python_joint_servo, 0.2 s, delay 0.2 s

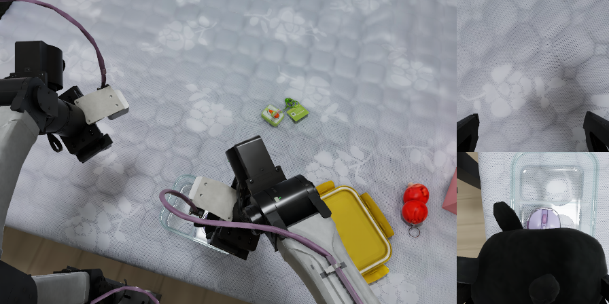R joints 41 87 72 -62 -17 -43, 203 13 168, -3 38 -93, 100 -6 -5, 73. L joints 20 85 73 -62 6 59, 304 320 178, 31 -1 -95, -62 -76 -20, 78. Camera 81 -24 806, 37 11 -92, 28 -96 0
right.servo_j([0.719, 1.512, 1.262, -1.077, -0.305, -0.746])
right.gripper.move(0.073)
left.servo_j([0.350, 1.476, 1.274, -1.078, 0.111, 1.036])
left.gripper.move(0.078)

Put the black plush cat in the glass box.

right.servo_j([0.851, 1.689, 1.454, -1.022, -0.172, -0.441])
right.gripper.move(0.069)
left.gripper.move(0.079)
